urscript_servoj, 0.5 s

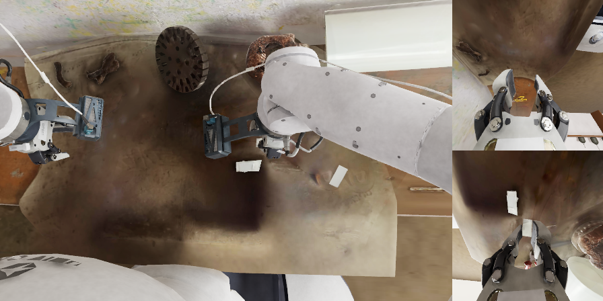R joints -31 -52 -8 -88 -43 -34 46, 355 -86 50, -4 30 -95, 99 12 0, 17. L joints 37 -31 -8 -109 38 -35 -67, 327 264 153, 0 -1 -100, -100 -5 0, 39. Camera 150 -199 850, 22 22 -95, 5 -97 -22
servoj([-0.5396, -0.9146, -0.1436, -1.5359, -0.7493, -0.5947, 0.8085]) # right
rq_move(220) # right
servoj([0.6526, -0.5427, -0.1333, -1.9024, 0.6549, -0.6193, -1.1708]) # left
rq_move(177) # left

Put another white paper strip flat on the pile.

servoj([-0.5833, -0.9566, -0.1593, -1.5850, -0.7561, -0.4980, 0.8488]) # right
rq_move(230) # right
rq_move(174) # left
